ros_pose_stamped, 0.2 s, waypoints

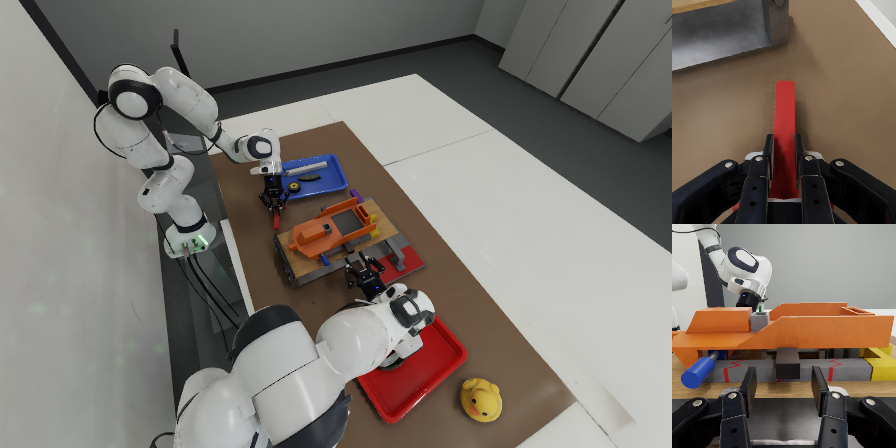R 512 -109 121, -2 100 0, 100 2 -1, 51. L 339 275 34, -22 -65 -73, -95 32 0, 20. Camera 245 -528 951, 26 55 -79, 90 -43 0
right_pose: {position: {x: 0.5124, y: -0.1089, z: 0.1214}, orientation: {x: -0.496, y: -0.505, z: -0.493, w: 0.507}}
right_gripper: {position: 0.0506}
left_pose: {position: {x: 0.3395, y: 0.2753, z: 0.0337}, orientation: {x: 0.541, y: -0.756, z: 0.214, w: 0.301}}
left_gripper: {position: 0.0201}

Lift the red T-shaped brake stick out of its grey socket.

right_pose: {position: {x: 0.5121, y: -0.1091, z: 0.1220}, orientation: {x: -0.495, y: -0.505, z: -0.492, w: 0.507}}
right_gripper: {position: 0.0497}
left_pose: {position: {x: 0.3424, y: 0.2732, z: 0.0324}, orientation: {x: 0.540, y: -0.756, z: 0.218, w: 0.300}}
left_gripper: {position: 0.0000}
